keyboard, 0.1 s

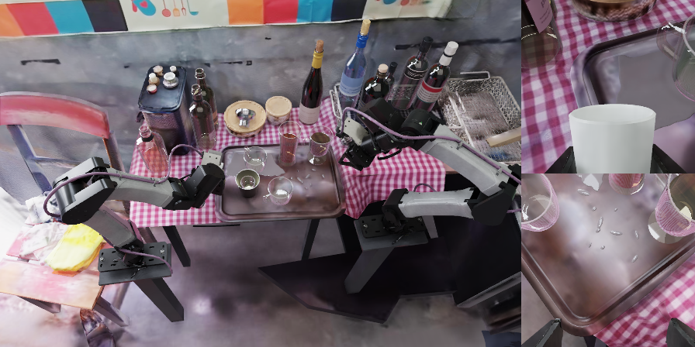R 246 848 622, -44 85 30, 56 -1 83, 52. L -143 980 653, 21 53 82, 97 2 -26, 34. Camera 1081, 0 84 55, 100 0 0

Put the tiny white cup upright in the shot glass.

R> a10 r4 q1 z9 L> d9 r4 s2 i2 e3 x34
